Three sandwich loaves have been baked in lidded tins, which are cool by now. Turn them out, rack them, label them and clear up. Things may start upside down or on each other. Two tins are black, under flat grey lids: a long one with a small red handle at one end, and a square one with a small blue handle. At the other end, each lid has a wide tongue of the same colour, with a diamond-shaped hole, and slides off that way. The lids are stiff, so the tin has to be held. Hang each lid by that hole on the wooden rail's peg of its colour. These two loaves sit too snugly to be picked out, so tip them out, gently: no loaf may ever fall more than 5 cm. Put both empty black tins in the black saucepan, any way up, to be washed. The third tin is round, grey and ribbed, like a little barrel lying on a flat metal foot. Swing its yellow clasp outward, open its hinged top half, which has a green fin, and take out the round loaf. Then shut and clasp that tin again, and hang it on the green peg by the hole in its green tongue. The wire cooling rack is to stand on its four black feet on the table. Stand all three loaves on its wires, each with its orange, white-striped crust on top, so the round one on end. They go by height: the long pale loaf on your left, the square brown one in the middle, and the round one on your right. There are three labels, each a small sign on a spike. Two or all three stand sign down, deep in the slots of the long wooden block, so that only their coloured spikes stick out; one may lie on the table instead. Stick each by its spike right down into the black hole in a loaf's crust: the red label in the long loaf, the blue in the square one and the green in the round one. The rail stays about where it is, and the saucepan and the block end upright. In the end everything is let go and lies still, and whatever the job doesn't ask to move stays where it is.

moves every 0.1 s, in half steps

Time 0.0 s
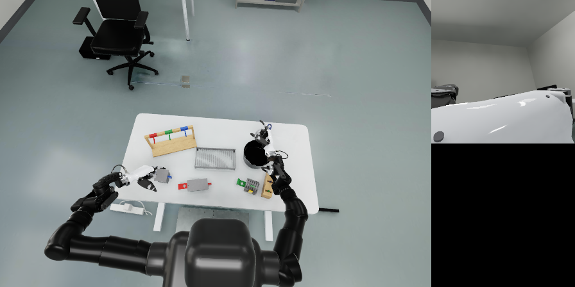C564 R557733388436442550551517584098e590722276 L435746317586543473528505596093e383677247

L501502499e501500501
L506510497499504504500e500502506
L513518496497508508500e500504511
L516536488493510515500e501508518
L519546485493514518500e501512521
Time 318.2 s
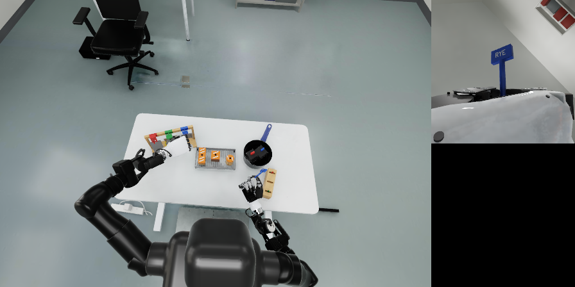C564 R554743321541449576437545564006e595745215 L463735358515593533594477523029e402668277

R483494497510492482498 L514492486499504493500
R479492495513490476498 L519492482497506491500e486512494
R486496497510492482498 L513494485497506494500e486514494
R485496495510492482498 L505502485496504496500
R480494494516490476498 L513496482496504493500
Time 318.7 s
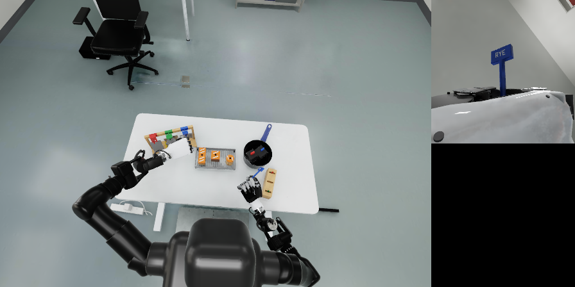C564 R550741320525434571442549565006e598744218 L467733354522593530594471519029e399669276

R485496495513492482498 L516494485497504494500
R486496497510492482498 L516496485496504496500
R480494494515490478498 L519492482496506493500
R485496495512492480498 L516492485497506494500e487514496
R486498497512492480498 L514494486497504494500e487516496
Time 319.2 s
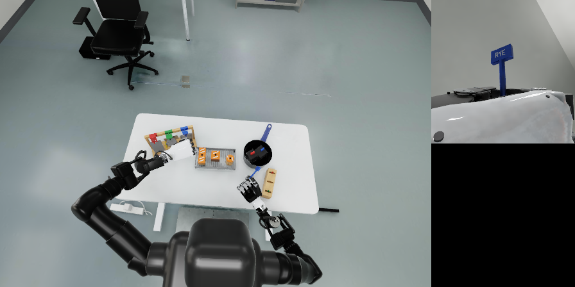C564 R546739319507423564446551567006e600743221 L472731351529592527593467516029e398670275

R482498495515490478498 L509506480494504494500
R486498497513492482498 L512500483494504494500
R486496497513492482498 L516494485496504493500
R485496495515490478498 L520492481496506493500
R489498497513492482498 L517494483497506494500
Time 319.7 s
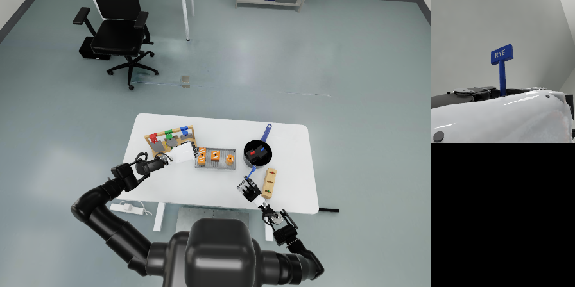C564 R542738318488416553450552570006e602741225 L475730346535591522592462513029e397672275

R489498497513492482498 L516494485497506494500e492516497
R485496495515492478498 L519494482496506493500e489518497
R489496497513494482498 L507508482496502496500
R490496498513492482498 L512502483496504496500
R487498498516490479498 L519494482496506493500
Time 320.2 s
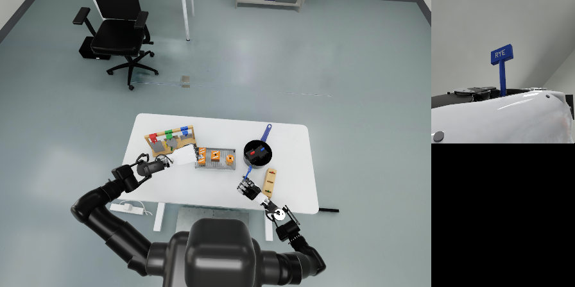C564 R539737317471414543454551572006e604740228 L479729342540590519590458510029e396674275

R490498498513492482498 L516494485497504494500
R489498500513492482498 L519496482497506494500
R486498497517490478498 L522494482496506493500e494518500
R490496498514492483498 L519496482497506494500e492520500
R490498498513492482498 L509508480493504496500
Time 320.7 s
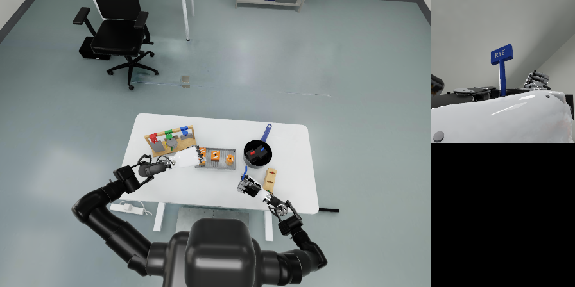C564 R535736316452416526457549576006e606737233 L484727338546588514588452507029e395677275

R486500497516490479498 L515500480494504494500
R490498498513492482498 L517496483497504494500
R489498500513492482498 L517496483497506494500
R487500498517490478498 L522494479496506493500
R490498498516492482498 L519496482497506494500e496518501
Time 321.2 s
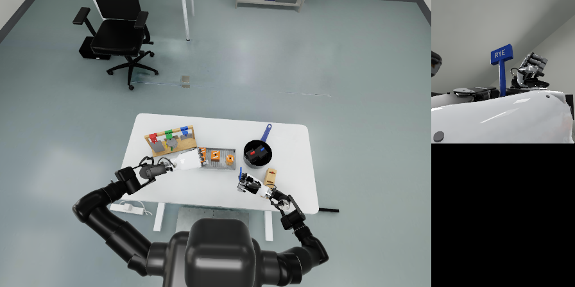C564 R532736316436424511459545579006e607735238 L488726334552585510585448504029e395678275

R490498498514492483498 L519496482497506494500e494522500
R486500497516490479498 L513508479493506496500
R489500500513492482498 L515502480494506494500
R489500500514492483498 L517496481496506493500
R486500497517490481498 L520496478496506493500
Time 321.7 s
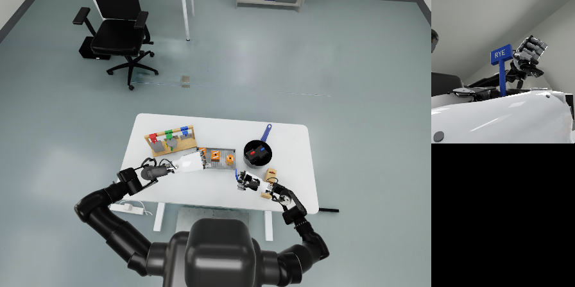C564 R529736315424435495460541582006e608733242 L492725329556582505582443503029e394681275

R487500498514492483498 L519496479497506494500
R487500498514490483498 L517496481497506494500e496522501
R485500495516488479498 L519494479496506493500e496526501
R487500498514492483498 L512512478492504497500
R486500497514492483498 L516504479496506496500
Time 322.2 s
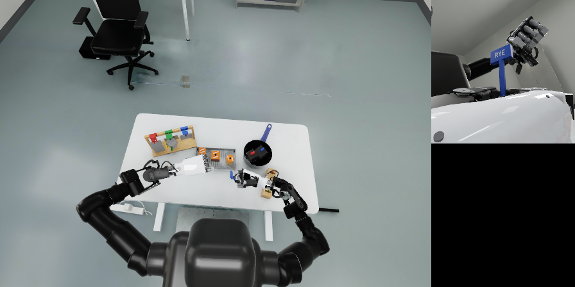C564 R526736315416450481459536584006e608730247 L496724324560580500580440500029e394684276

R485502495516490482498 L519496479497506494500
R486502494514490483498 L517496481497506494500
R487502496513492485498e505480520 L515496480497506494500e499522501
R487502496513492485498e507480519 L515496480496506496500e497526500
R490502498513492485498 L510510479492504497500
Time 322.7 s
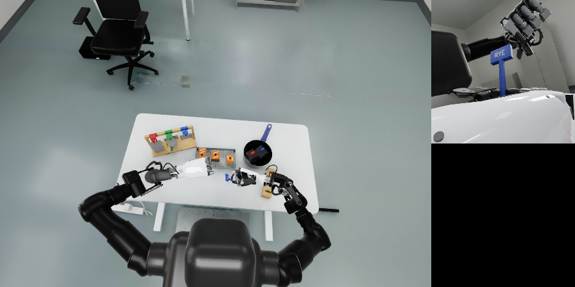C564 R523737314412464470458531585006e609727251 L499723321564577496577436498029e394687276

R490502498510494487498 L512504483496504496500
R492502497509494489498 L512498486499504496500
R492502497510494490498 L510498487499504496500
R492502497510494490498 L509498489
R492502497507496493498 L509498489497504497500e499522499
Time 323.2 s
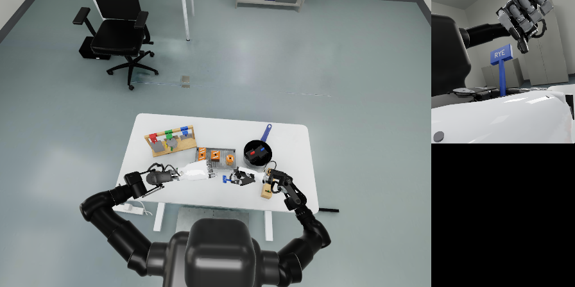C564 R521737314410477462457527586006e608725254 L501722317566574493574433497029e394689277

R492502497506496492498 L509498489e499526499
R492504497506496492498e504484510 L504512490496502499500
R493502498506496494498e504484510 L506504492
R497502500506498494498 L506498492499502499500
R497502500504498493498 L506496492497502497500
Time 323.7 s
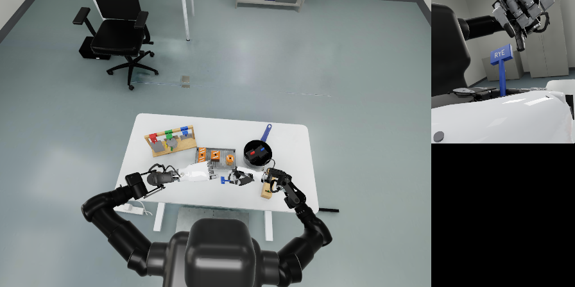C564 R520737313410484459456525586006e609723256 L502723315567573491573432497029e393692276

R496504499504496493498 L506498492
R496504499507496493498 L507498490499504499500e499522499
R496504499506496494498 L507498490500504497500e499524499
R493502498506496494498 L504510490
R494502500506498492498 L506502492497502497500
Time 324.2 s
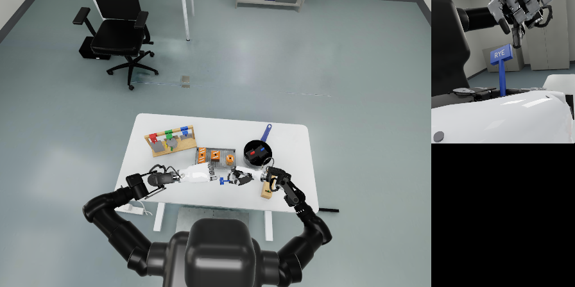C564 R519737314411492456455522586006e608722257 L503722313569572489572431496029e393695276

R493502498506498492498 L507498490
R496502499 L504498493
R499504499e503490503 L504500496e500514500
R500504500e503490503 Le500514500
L501506496
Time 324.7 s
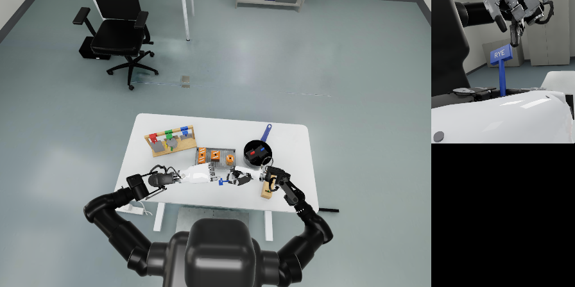C564 R518737313411495455455522587006e609720258 L504722313569571488571430496029e393697276

hold
R500504500
R500504500
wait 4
L504504499500500497500
L509510497501498496500
L509512497
L509510495501498496500
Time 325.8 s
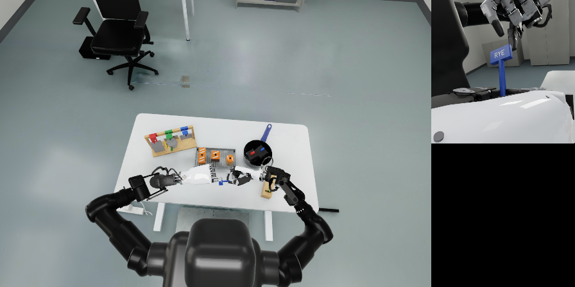C564 R518737313411495455455522587006e609720258 L506723312571570490570429496029e394699276

L507510496e501526496
L504508496e500526494
L504512493
L506510494
L506508497
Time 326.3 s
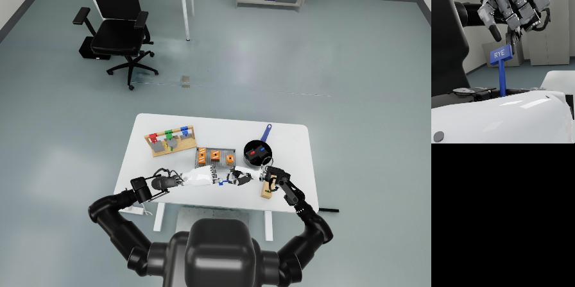C564 R518737313411495455455522587006e609720258 L507725312572569490569428496029e394703276

L506508497
L506508500
L506508500e504522499
L504508501e503522497
L504514496
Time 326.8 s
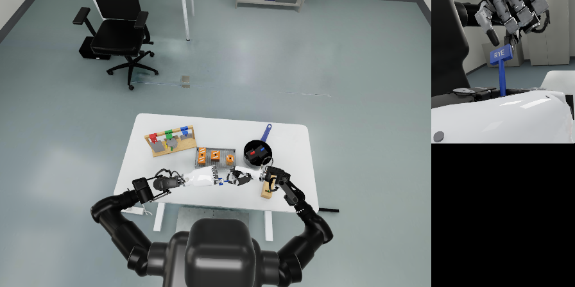C564 R518737313411495455455522587006e609720258 L508726311572569490569428496029e395706276

L504510499
L506508500
L506508500
L504506501
L501504501500500500472
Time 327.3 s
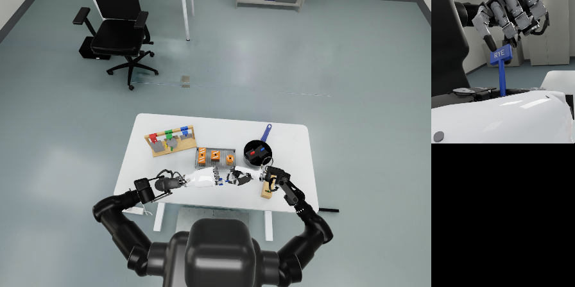C564 R518737313411495455455522587006e609720258 L510727311572569490569428496029e396707277

L499504501501500499472e500510497
Le499510496
hold
hold
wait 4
R501500499500500500527
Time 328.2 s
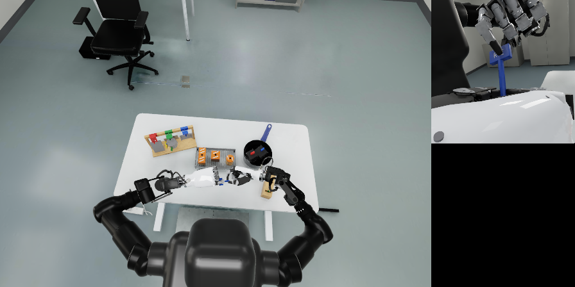C564 R518737313411495455455522586008e609720258 L510728311572569490569427495006e396709276

R501500499500500500527
R500500500500500500514
R500498500501498501505
hold
R497496500
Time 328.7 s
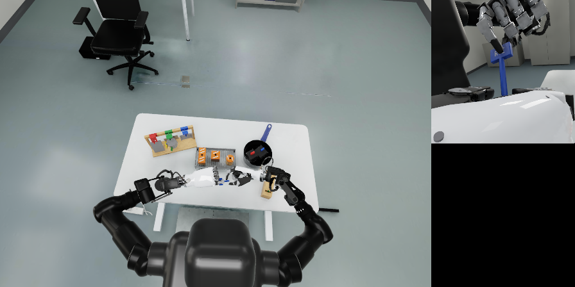C564 R519738313411495454455522586022e609720258 L510728311572569490569427495006e396709276

R497496500
R513498507
R524498513
R527496516
R514496509
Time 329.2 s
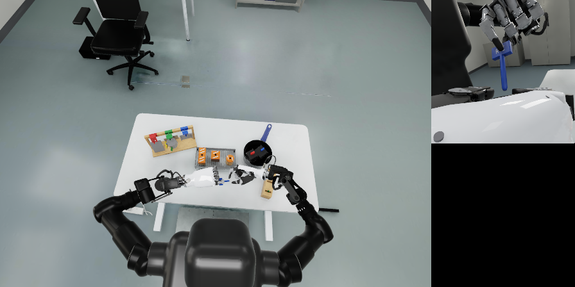C564 R523738315411495454454522586022e609720258 L510728311572569490569427495006e396709276

R513496507
R513496507
R514496509
R513496507
R514496509e506484503
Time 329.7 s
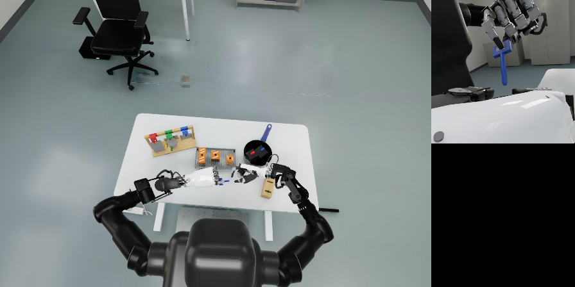C564 R526738317411495454454522586022e609719258 L510728311572569490569427495006e396709276

R513496507e506482503
R510498504
R503498503
hold
hold
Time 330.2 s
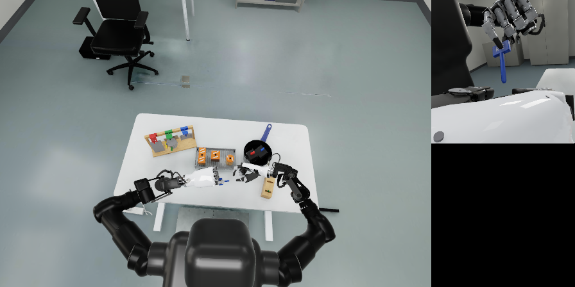C564 R527738318411495454454521586023e610718258 L510728311572569490569427495006e396709276

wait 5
R511526500497510494500e505508485
R540580501492530480500e517524451
R568616496488542467500e521532424
R564596489488534473500e517524434
R531542489493516490500e508510468
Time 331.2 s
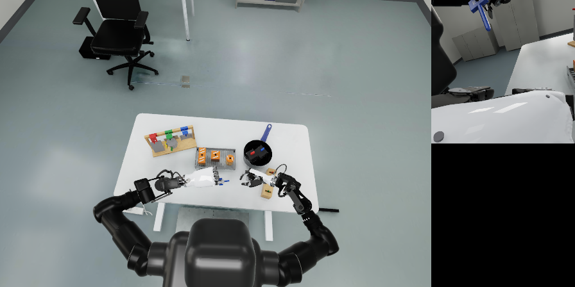C564 R538756318403510476481533592023e613722247 L510728311572569490569427495006e396709276

R507510496
hold
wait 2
L503500511497496500499e503500503
L508504543490486501499e511502512
L512512582482472504499e524506525
